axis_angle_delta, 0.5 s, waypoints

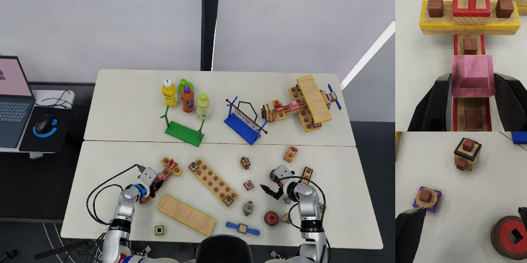R 326 -205 78, 54 53 -65, 70 -71 -1, 81. L 327 219 51, 60 -49 -64, -63 -78 0, 31. Camera 41 49 1048, 44 2 -90, 2 -100 -2

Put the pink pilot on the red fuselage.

right position: 0.0 0.0 0.0; rotation: -0.19 -0.70 0.68 0.1; gripper: 8.1
left position: -0.6 0.2 -1.6; rotation: 0.09 0.99 0.05 2.3; gripper: 1.7
